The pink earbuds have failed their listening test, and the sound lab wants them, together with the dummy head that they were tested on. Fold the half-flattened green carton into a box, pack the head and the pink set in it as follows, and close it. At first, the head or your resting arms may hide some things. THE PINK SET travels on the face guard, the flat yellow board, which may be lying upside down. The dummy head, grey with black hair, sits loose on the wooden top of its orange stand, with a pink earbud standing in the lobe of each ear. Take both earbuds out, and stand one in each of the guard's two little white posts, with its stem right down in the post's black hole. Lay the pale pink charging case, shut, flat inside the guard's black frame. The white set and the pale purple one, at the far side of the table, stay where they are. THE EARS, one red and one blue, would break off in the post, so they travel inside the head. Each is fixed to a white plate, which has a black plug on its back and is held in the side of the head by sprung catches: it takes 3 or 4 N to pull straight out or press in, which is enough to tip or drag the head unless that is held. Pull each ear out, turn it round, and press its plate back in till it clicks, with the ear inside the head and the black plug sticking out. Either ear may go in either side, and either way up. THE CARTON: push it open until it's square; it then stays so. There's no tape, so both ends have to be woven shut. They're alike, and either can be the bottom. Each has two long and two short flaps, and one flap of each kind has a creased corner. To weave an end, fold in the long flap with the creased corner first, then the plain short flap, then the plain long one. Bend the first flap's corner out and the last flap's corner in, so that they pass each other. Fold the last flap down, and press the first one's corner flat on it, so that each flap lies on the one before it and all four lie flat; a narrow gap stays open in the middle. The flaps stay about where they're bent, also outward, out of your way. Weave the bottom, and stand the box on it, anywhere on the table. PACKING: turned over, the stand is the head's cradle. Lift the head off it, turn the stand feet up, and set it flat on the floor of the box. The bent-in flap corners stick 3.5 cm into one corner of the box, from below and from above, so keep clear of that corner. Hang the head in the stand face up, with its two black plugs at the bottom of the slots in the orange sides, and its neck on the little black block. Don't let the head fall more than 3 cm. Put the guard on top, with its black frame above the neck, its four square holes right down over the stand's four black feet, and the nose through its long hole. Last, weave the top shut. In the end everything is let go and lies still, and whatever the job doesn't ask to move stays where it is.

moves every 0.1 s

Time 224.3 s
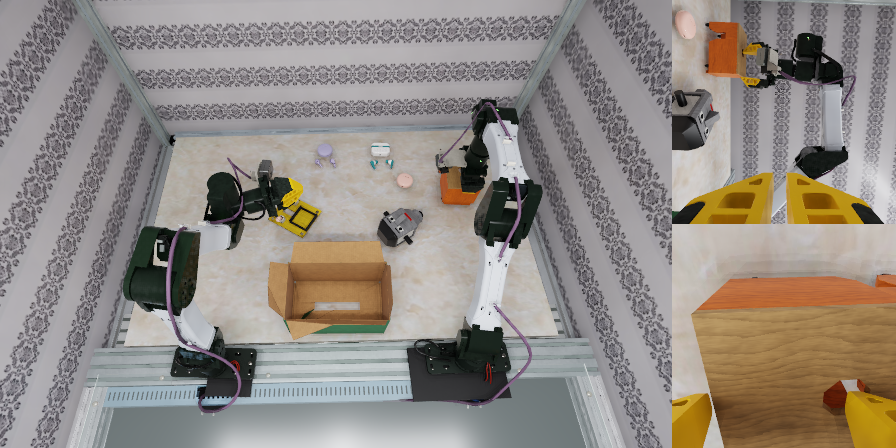C561 R588719406499600505505495600068 L474687380595501531500400502006

R499504497497499499500
R500501498
hold
R502498500
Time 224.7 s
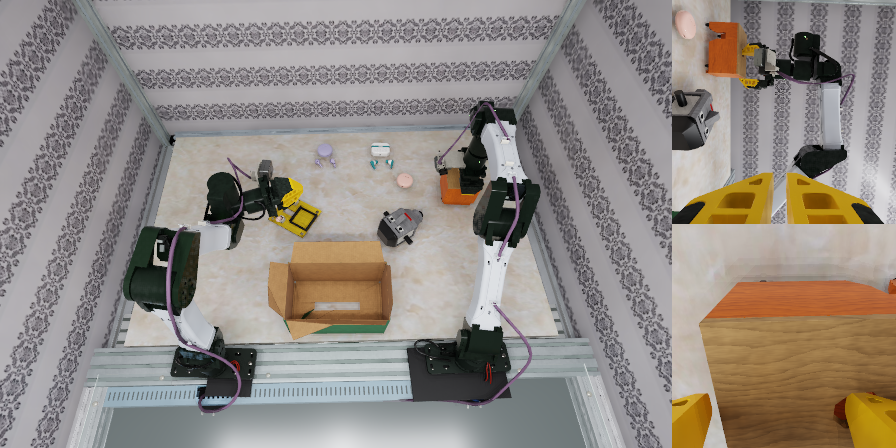C561 R588720405499600502504498600068 L474687380595501531500400502006

R502498501
hold
hold
hold
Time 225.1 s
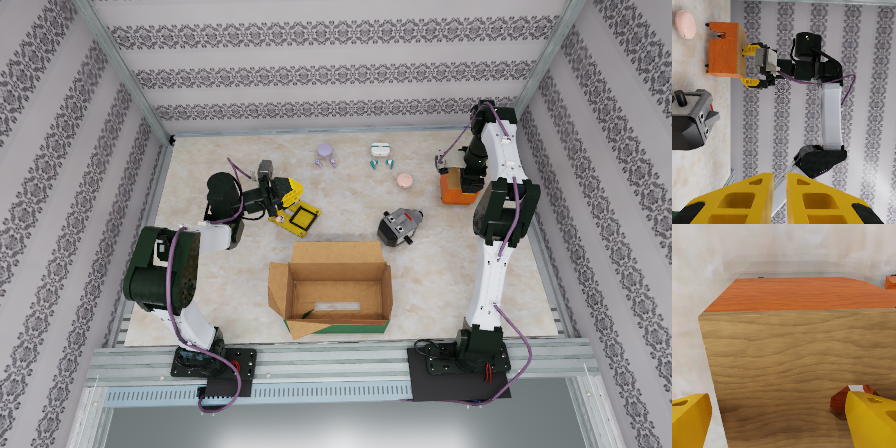C561 R588719405500600503504497600068 L474687380595501531500400502006

hold
R500503500
R500504499
R500505499
R499506499
R500505500
R500503501
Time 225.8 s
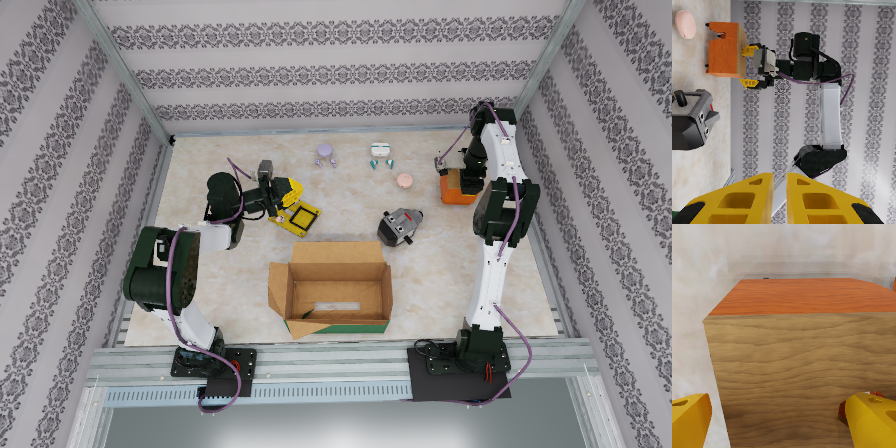C561 R588720404500600502504498600068 L474687380595501531500400502006

R500502502501500500460
R500502502501500500460
R500502501501500500460
R500502501501500500460
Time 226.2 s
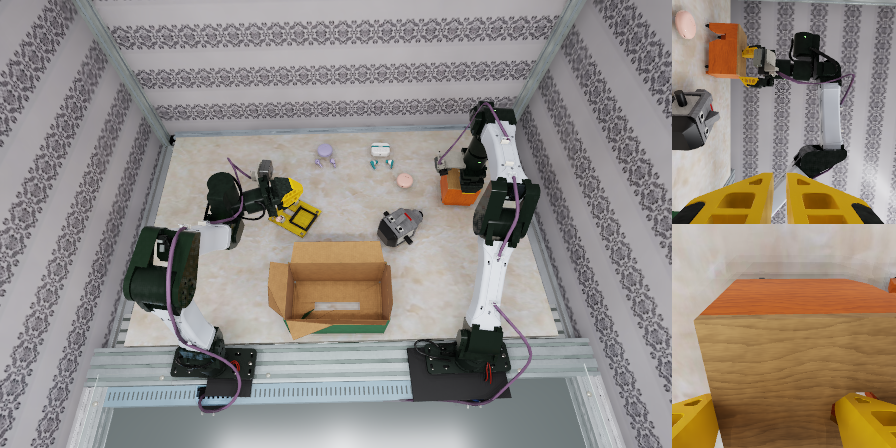C561 R588720405500600502504498600057 L474687380595501531500400502006

R500502501501500500460
R500502501
R500502501
R500502501
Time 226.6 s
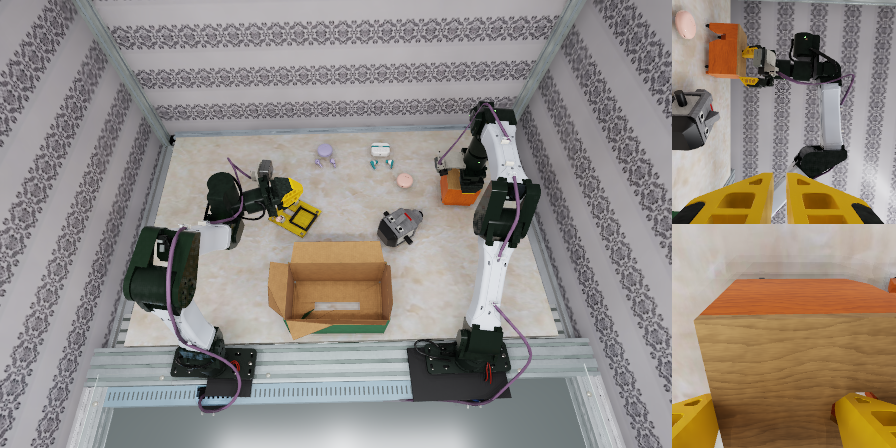C561 R588720404500600502504498600057 L474687380595501531500400502006

R500503501
R500499499
R499496498502500500490
R499493497
R499490496503500500490
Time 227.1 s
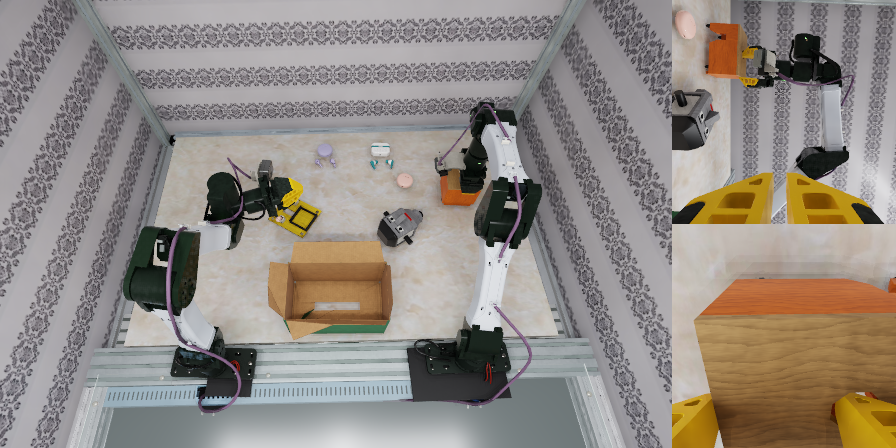C561 R588720404500600503504497600057 L474687380595501531500400502006

R499490496
R500490497
R500490497
R499490497
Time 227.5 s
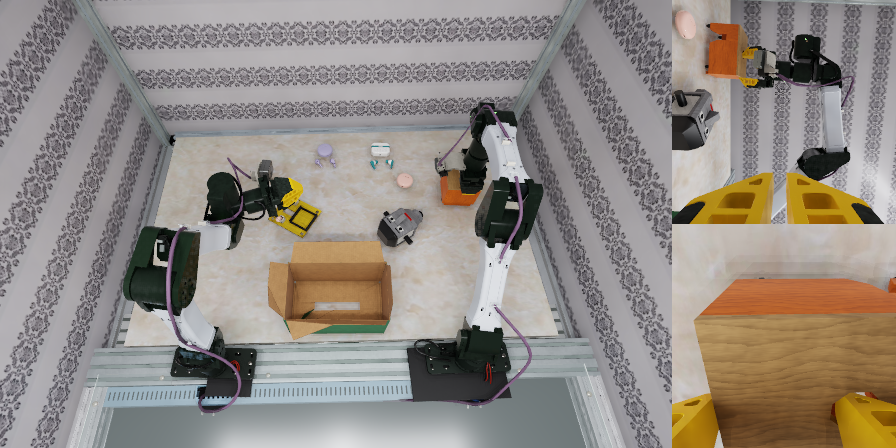C561 R588720404500600504504496600057 L474687380595501531500400502006

R500490497
R499490497
R500490497
R500490497
R500491498
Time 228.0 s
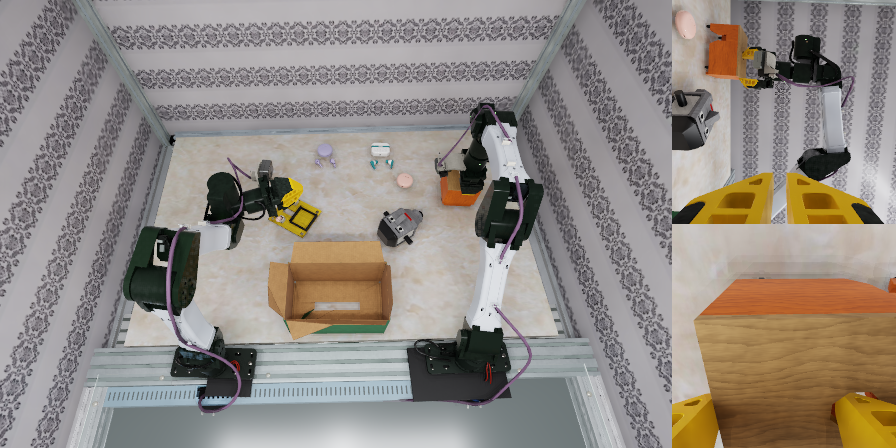C561 R588720404500600504504496600057 L474687380595501531500400502006

R500491498
R500491500
R500492501
R500494502
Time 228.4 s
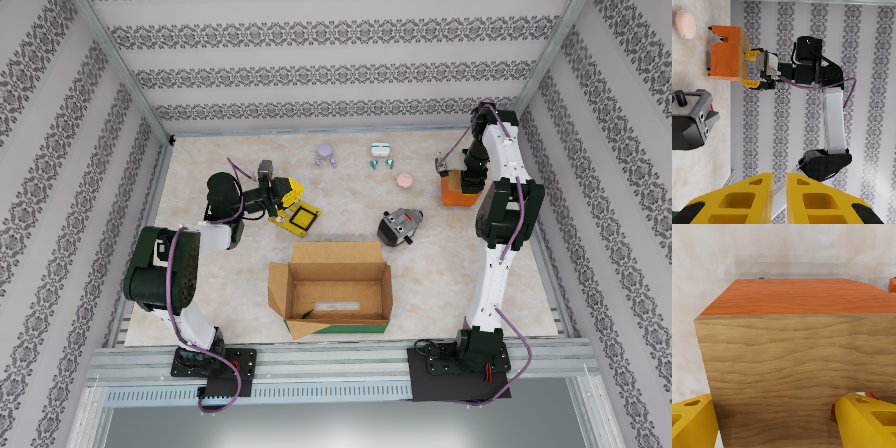C561 R588719403500600504504496600057 L474687380595501531500400502006

R500496502
R500498503
R500498503
R500498503
R500498503
R500498503
R500498503
R500498502
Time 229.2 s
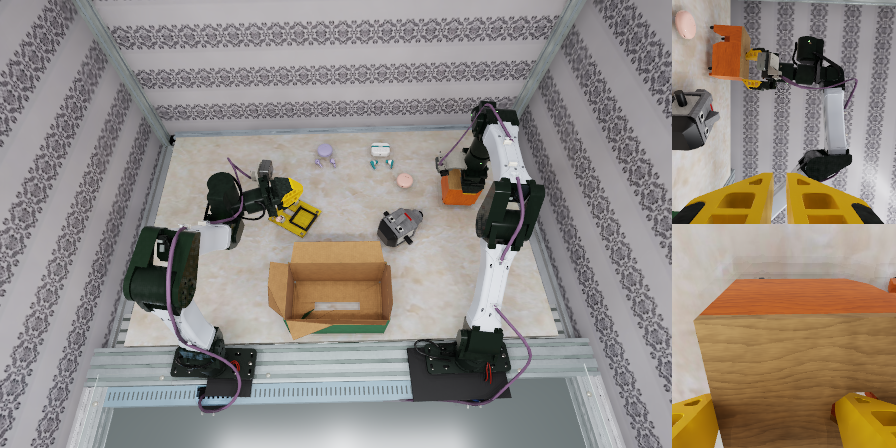C561 R588718403500600505504495600057 L474687380595501531500400502006

hold
hold
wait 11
R498488493504500501490
R497475486507500500490
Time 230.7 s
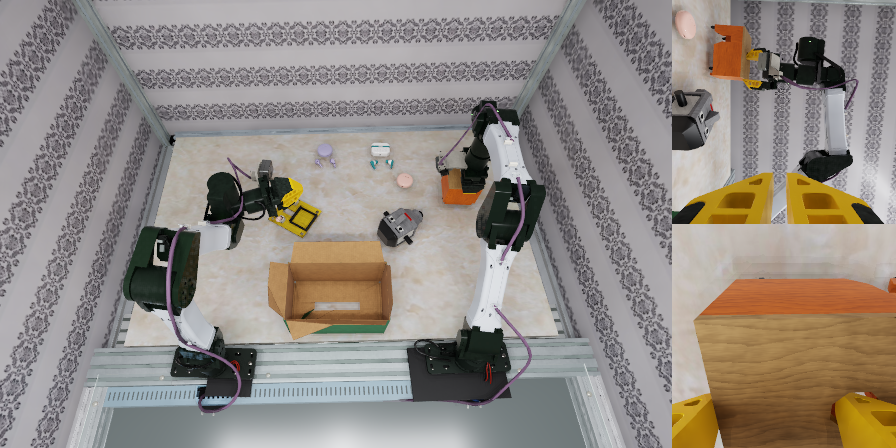C561 R588717402500600506504494600058 L474687380595501531500400502006

R493465480511501502490
R490461482515502503490
R481472488518507509490
R473483493519511515490
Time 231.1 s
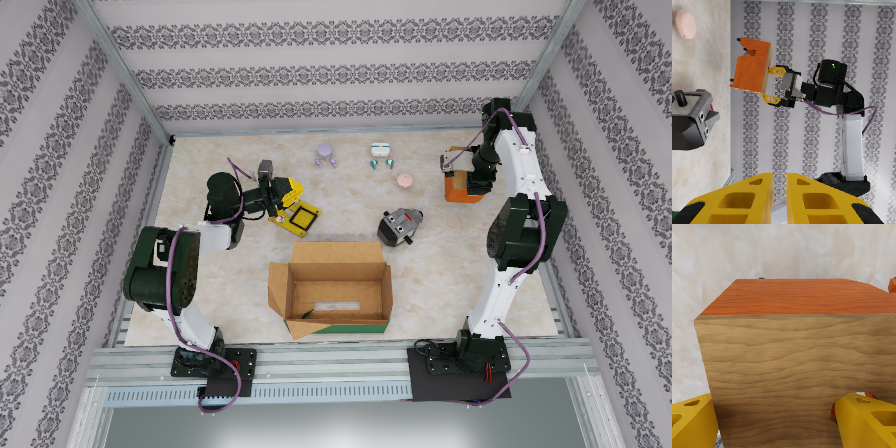C561 R585703392497598519507482598058 L474687380595501531500400502006

R465493498520514522490
R458494503522516527490
R453492505523515531490
R449487507524514534490
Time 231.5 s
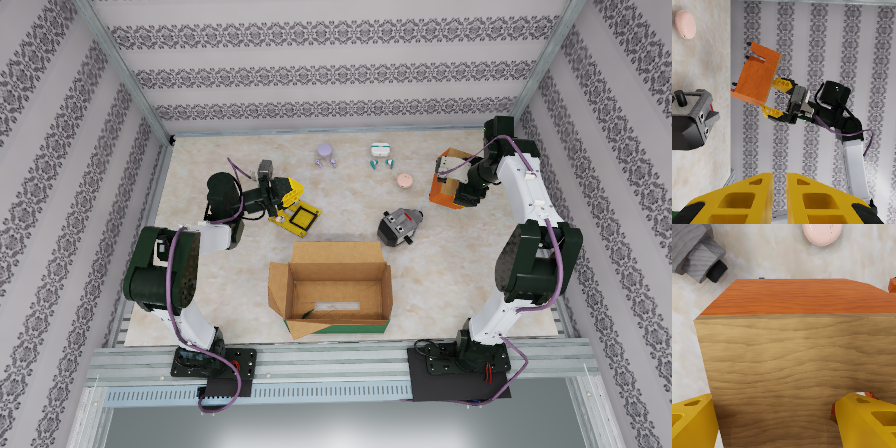C561 R574702386480591535527471592057 L474687380595501531500400502006

R447484509524511536490
R446482509523508538490
R445482509521504540490
R444480507520501541490
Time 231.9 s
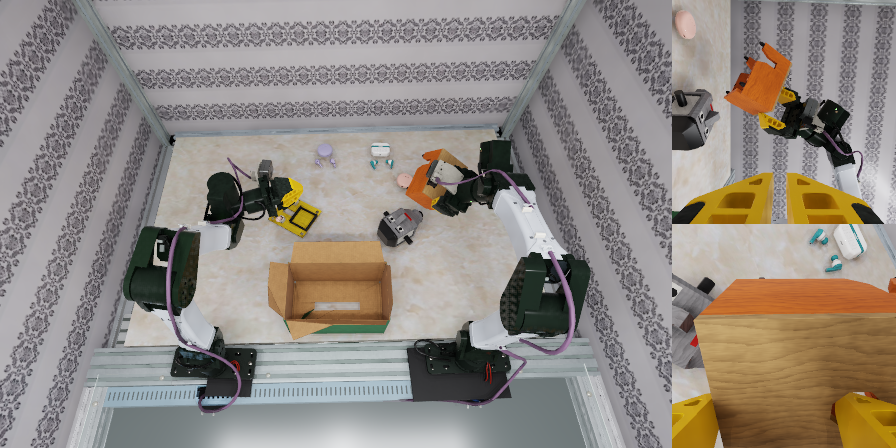C561 R559700382457574551546469583057 L474687380595501531500400502006

R442478505518496542490
R441475502516493542490
R441472500514487542490
R441471497513483541490
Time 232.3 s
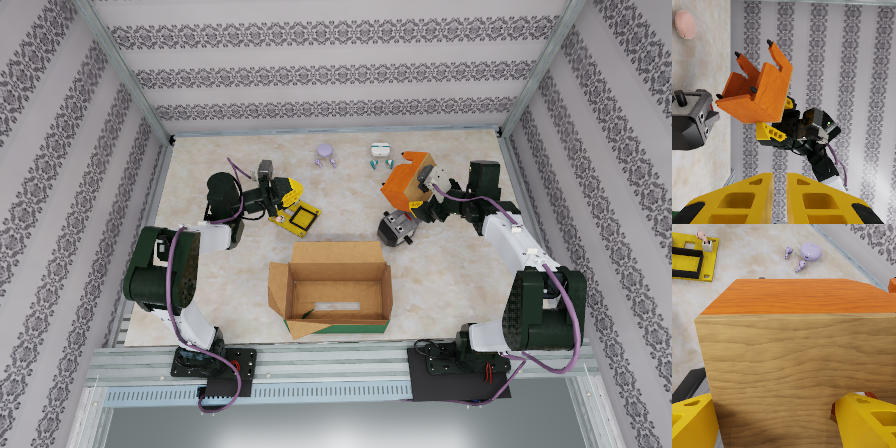C561 R543699380432550554553482583057 L474687380595501531500400502006

R441471493511478539490 L511503498501509500500
R441474490509474536490 L521505497500518500500
R443479487506470532490 L528508496500525500500
R445485483503467528490 L532508491500530500500
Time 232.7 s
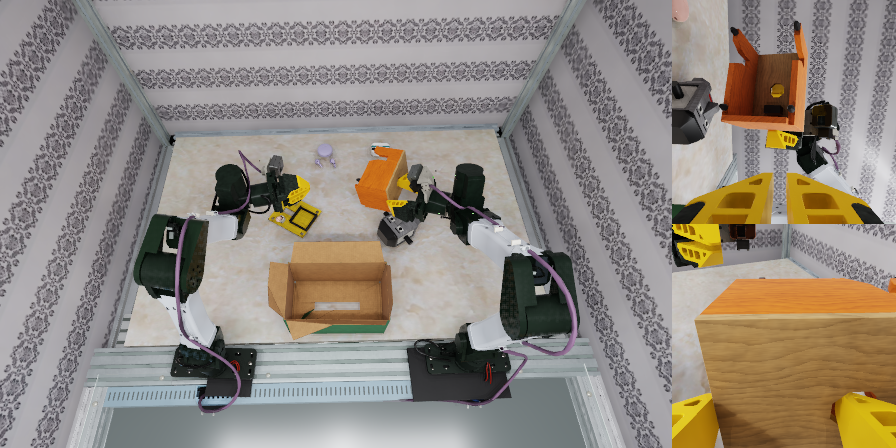C561 R525693377410522538538495592057 L479688382599501517500400501006

R448489479501465524490 L522505488500523500500
R450491476501463520490 L511503488500515500500
R466491481503472514490 L503501489499508500500
R482488488506482509490 L501501493499505500500
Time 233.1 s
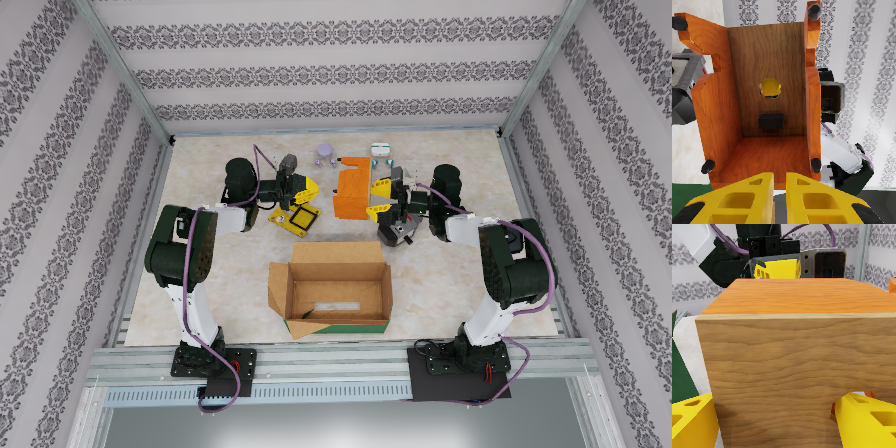C561 R512693371401505510510506599057 L484689380600500503500400501006

R494487493508491506490 L501501496499503500500
R497492497507495503490 L501501497
R498498499505497502490 L501501498
R498501500504498502490
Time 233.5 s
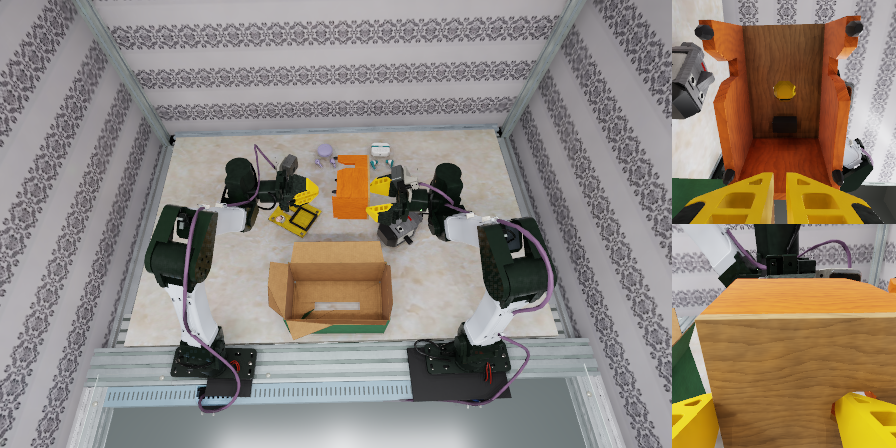C561 R511690370400502505505503600057 L484689380600500501500400501006

R498501501503498501490
R498502502503499501490
hold
hold
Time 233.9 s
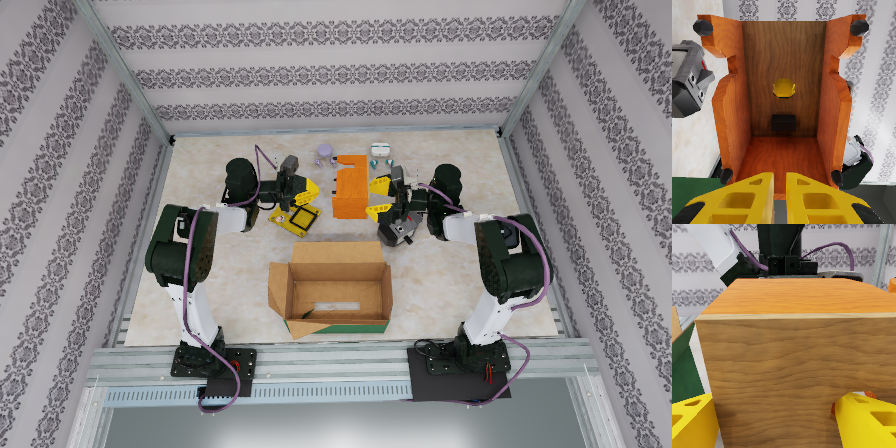C561 R511690370400501503503502600057 L484689379600500500500400501006

hold
hold
hold
hold
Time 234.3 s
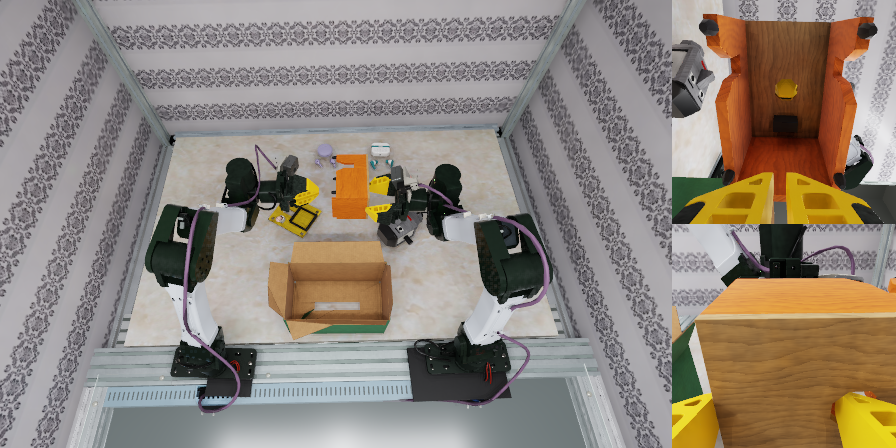C561 R511690370400501503503500600057 L484689379600500500500400501006

hold
L514499499501501499500
L527498498501502498500
L538498498501502498500
L538498501
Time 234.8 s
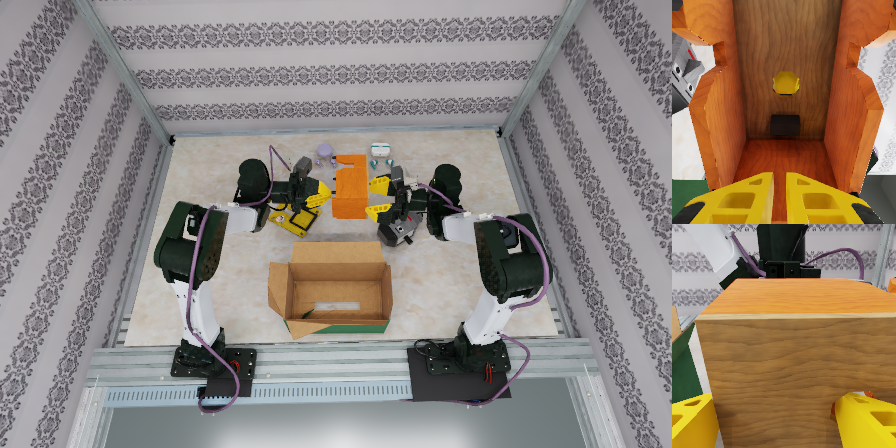C561 R511690370400501503503500600057 L493689377600499493499400500006

L526498506500496499500
L520498509500494499500
L516500510499494500500
L516501510498494500500
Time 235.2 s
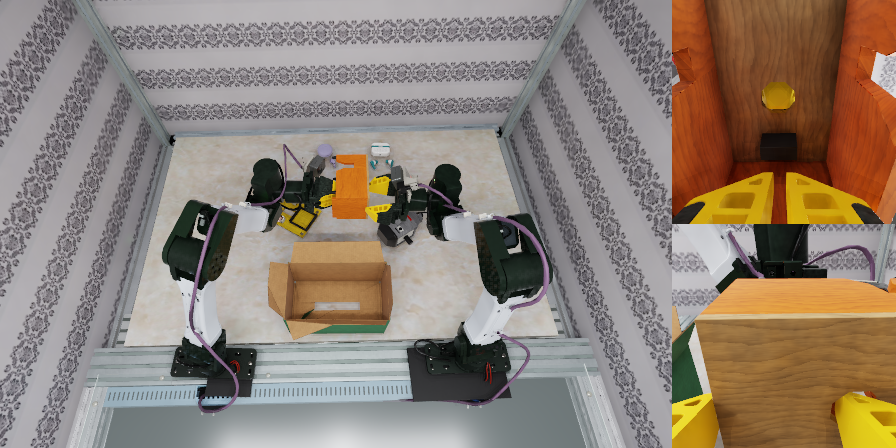C561 R511690370400501503503500600057 L501688377600498493498400499006

L515502508498495500500
L513504507498495501500
L508505508497495501500
L506504508497495501500
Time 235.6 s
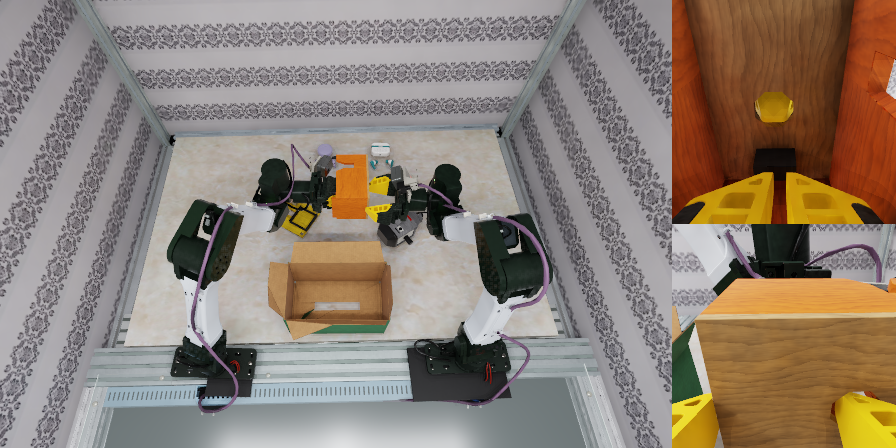C561 R511690370400501503503500600057 L505688377600498493498400498006

L507504508498495501500
L508504508498495501500
L509504507498495501500
L507505508498495501500
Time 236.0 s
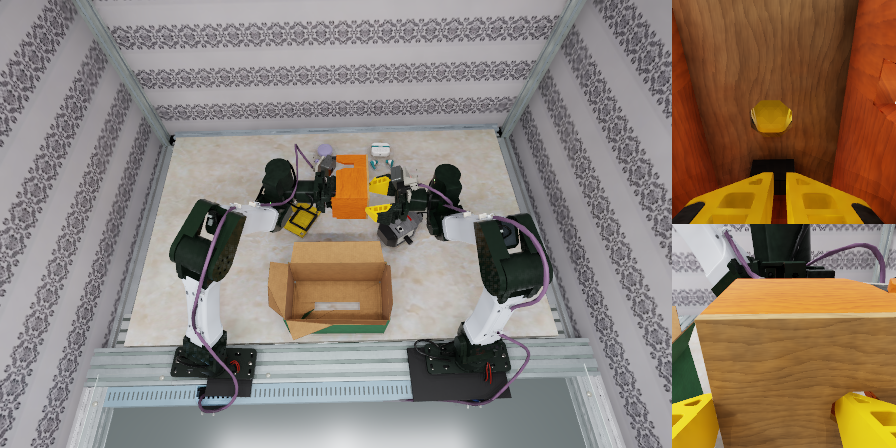C561 R511690370400501503503500600057 L507687377600497494497400499006

L504505508498495502500
L501505508498496502500
L500505508498496501500
L500504507499496501500
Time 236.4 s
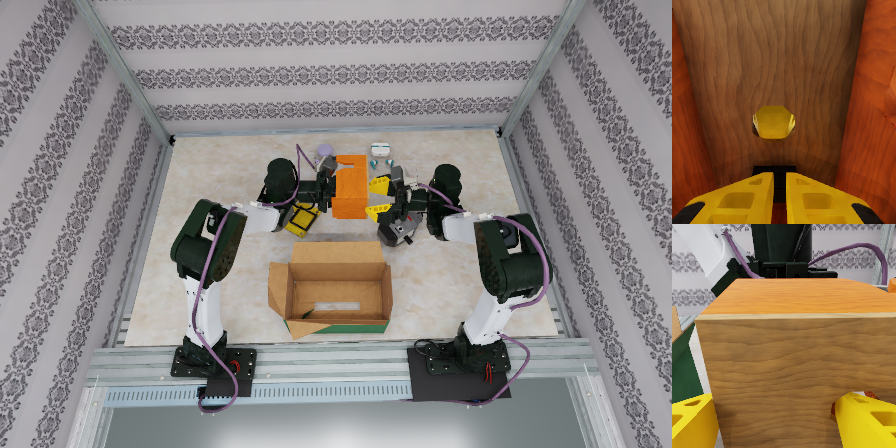C561 R511690370400501503503500600057 L508688377600498494498400500006

L500504507499496501500
L499503506499496501500
L499502504
L499501502
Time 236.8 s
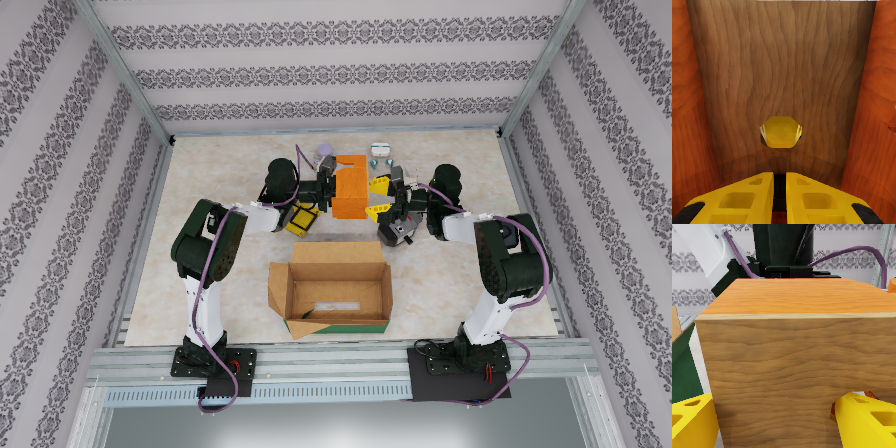C561 R511690370400501503503500600057 L508689379600499498499400501006

hold
hold
hold
L499499499501501500527
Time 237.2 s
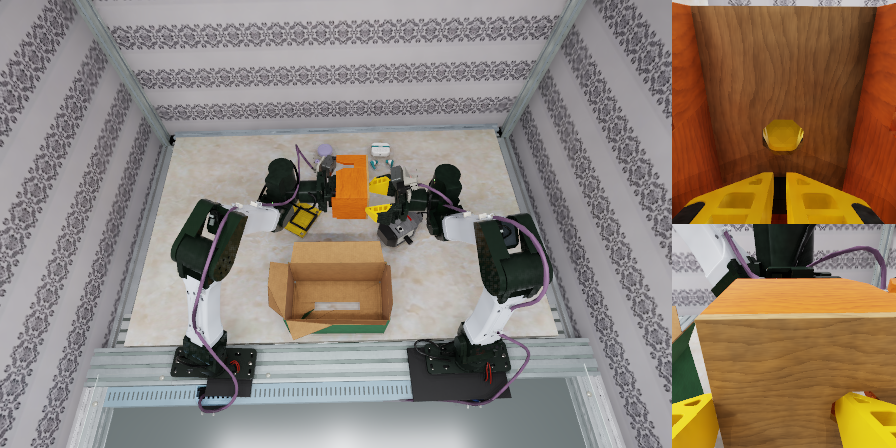C561 R511690370400501503503500600057 L508689379600499498499400501013

L500499499501501500527
L500499498500501500515
L500499498500501500511
L500499499500501500511
L500499499501501500511
L500499498500501500511
L500499498500501500511
L500499499500501500511
L500499499501501500511
L500499499501500500511
L500499499500500500511
L500499499500500500511
L499499500500500500511
L499499500500500500511
L500499499500500500511
L500499499500500500511
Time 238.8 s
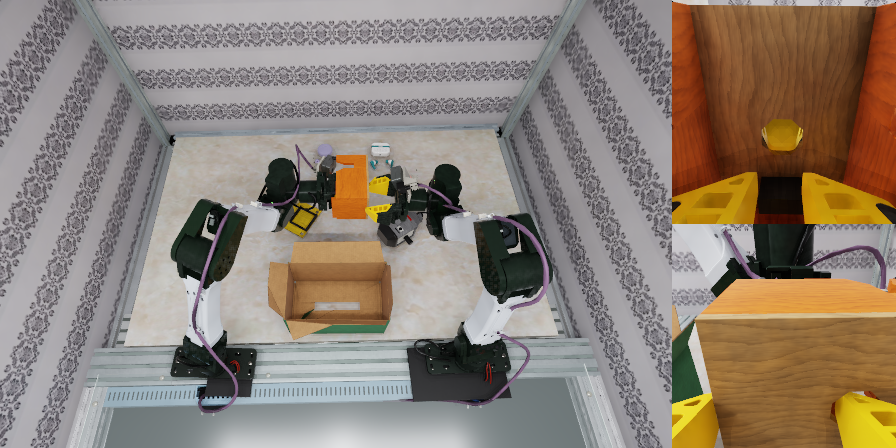C561 R511690370400501503503500600057 L508689379600499498499400501022

R500499500500500500514 L500499499500500500511
R500499500500500500506 L499499500500500500511
R500499500500500500505 L500499499500500500511
L500498499501500499511
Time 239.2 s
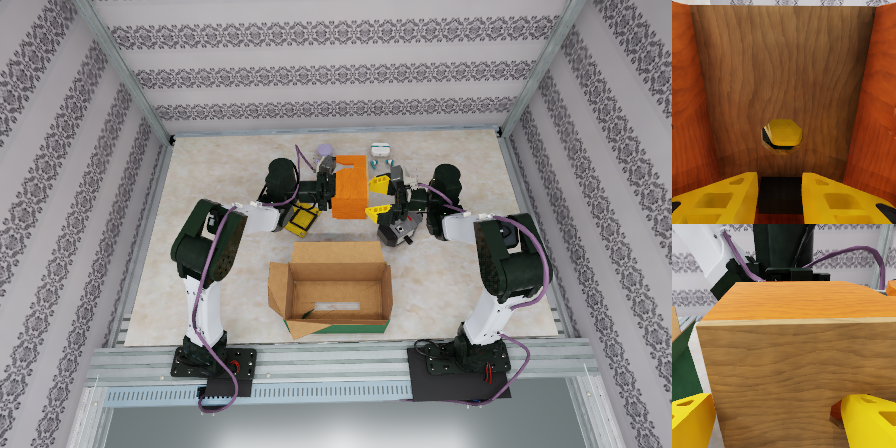C561 R511690370400501503503501600063 L508690379600500499500400501022

L500498499501500499511
L500497499501500499511
L500498499501500499511
R511499499 L500498499501500499511
R521499498 L500498499501500499511
R530499497 L500498500501500499511
R536499495 L500498499501500499511
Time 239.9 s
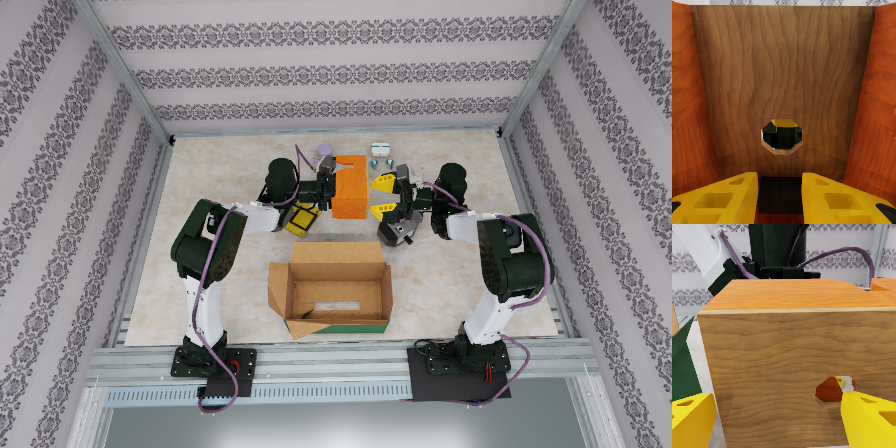C561 R516690372400501505505500600063 L508689379600499499499400501022

R532501492494501499500 L500498499500500499511
R526504489486503499500 L500499499500500500511
R518509489473509499500 L500500500500500500511
R514515490463514499500 L500500500500500500511
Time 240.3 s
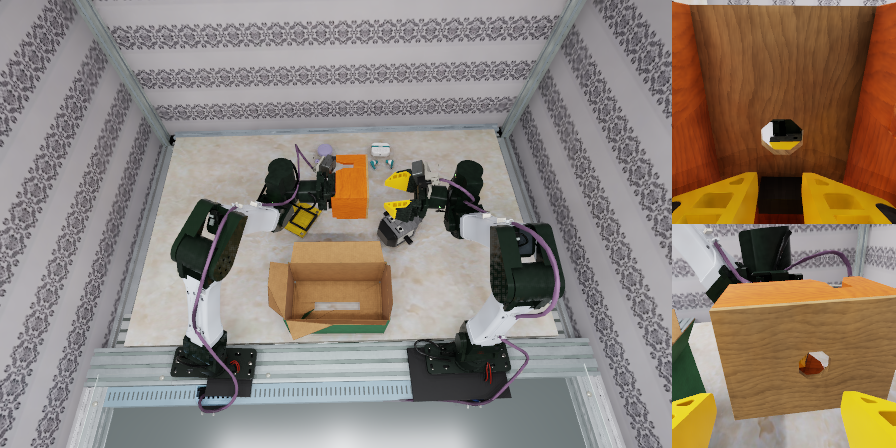C561 R523687371401502510510508599063 L508689379600499499499400500022

R512520494454519499500 L500500500500500500511
R512522499450522498500 L500500500500500500511
R513524502448525497495 L484483493503493503511
R513527501447525497495 L468465486506487505511
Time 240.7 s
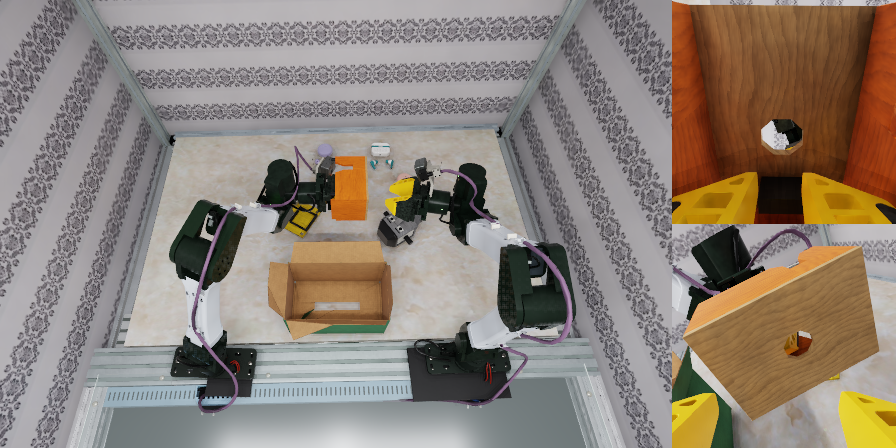C561 R524688372404511527529543585060 L506689376600501499501400502022

R513528500446526496495 L456448477512481511511
R513527501447526495500 L451436479519477514511
R513524501449526494500 L453449479520476521511
R511521499451526493500 L457474479514477527511
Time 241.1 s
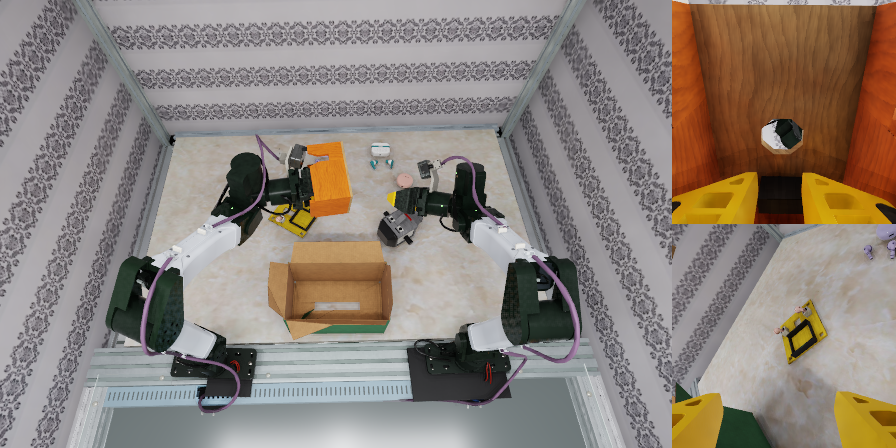C561 R527691374414532540549573548057 L493663365598506519510403479022

R512521496451527492500 L462499479509481534511
R513522494452527491500 L465504479508485539511
R515522493453528489500 L469503472512493544511
R515524493453528487500 L471501464516501548511
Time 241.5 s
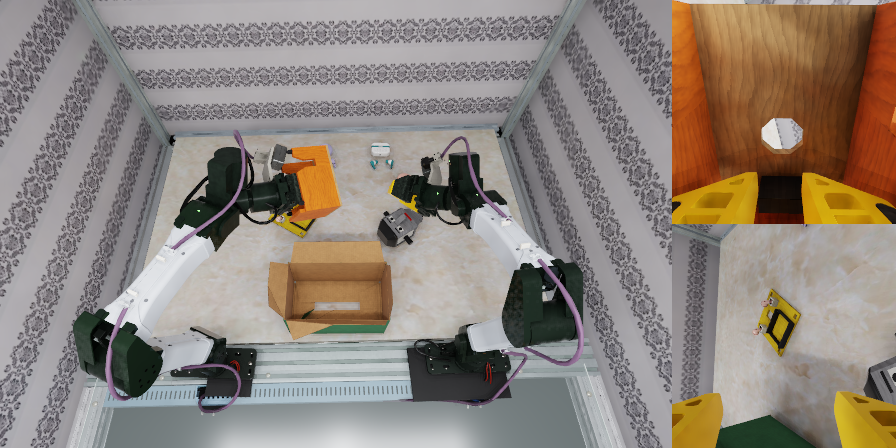C561 R529691377428554542562579504057 L484658359588534534544415472022

R516529492453529484494 L478509457516511550511
R517535490452529482494 L481518456515518551511
R519536487453530479495 L485529458514524550511
R521534485455530476500 L490536463513528549511
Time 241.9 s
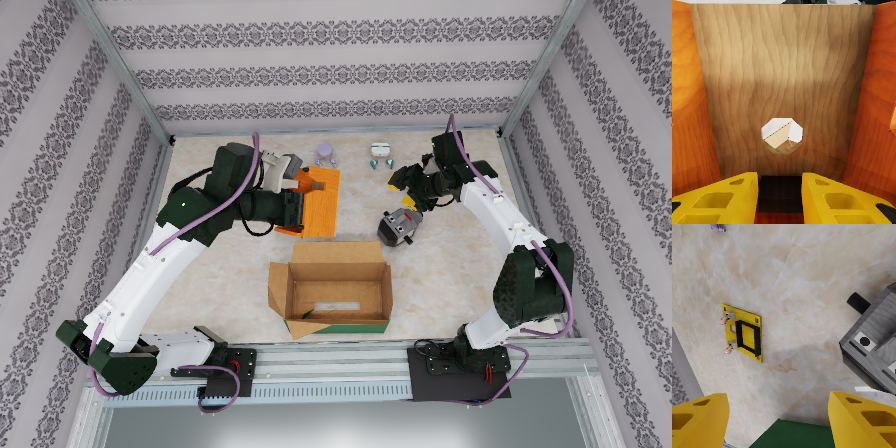C561 R530695380448579534568562460050 L484657346573563529567447448022

R522532484458530472500 L494542467512532547511
R524531482460530469500 L496539469512535544511
R526531480463530465500 L499536472513538540511
R529530478465530462500 L501534474513539537511
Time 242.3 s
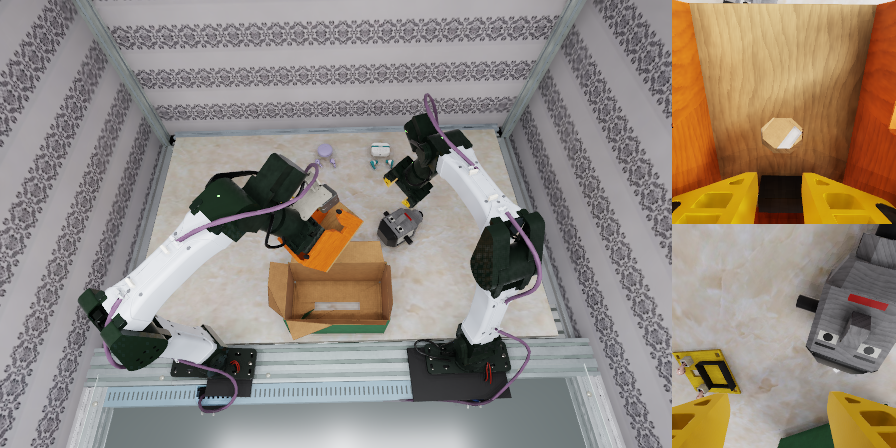C561 R531700384476596518565529430049 L488668335551585514557479420022

R528524476473522470500 L505536475513541535511
R526518474479515478500 L508538477513542534511
R525512473485509486500 L510542480511540532511
R519509479488505490500 L511544483509537530511
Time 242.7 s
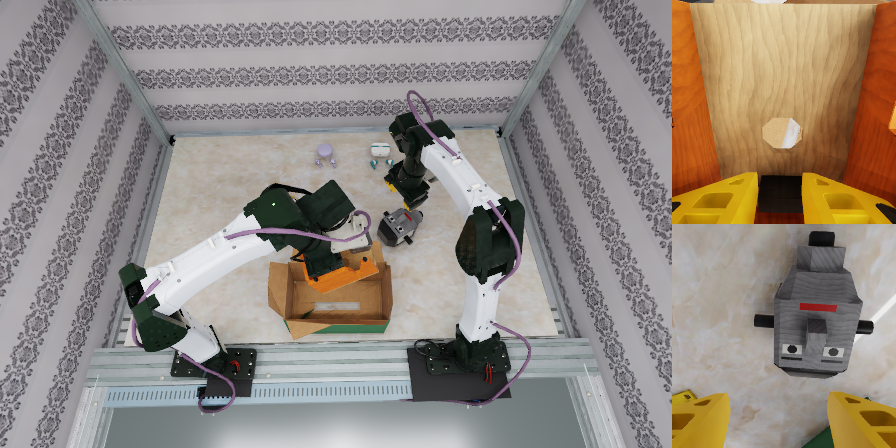C561 R534703382494600507558509419049 L496681326529595507521500402022

R515509484490503492500 L503540489505527526511
R513509485491503493500 L497534493502518522511
R510509488492502495500 L490529496499510520511
R507507490494501497500 L486529495496505520511
